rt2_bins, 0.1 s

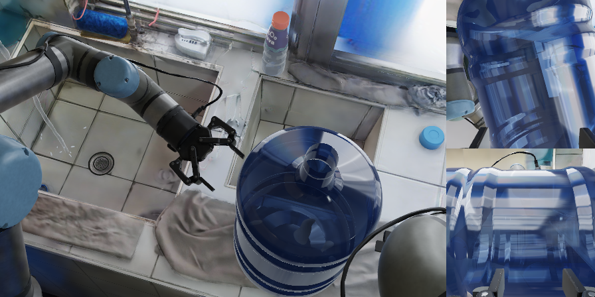R 280 -486 409, 0 100 0, 0 0 -100, 60. L 345 -162 407, -46 -88 -14, 84 -48 26, 87. Camera -93 -261 1452, 42 11 -90, 25 -97 0

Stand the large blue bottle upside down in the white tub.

0 128 128 129 128 128 128 80 117 127 126 126 142 150 0
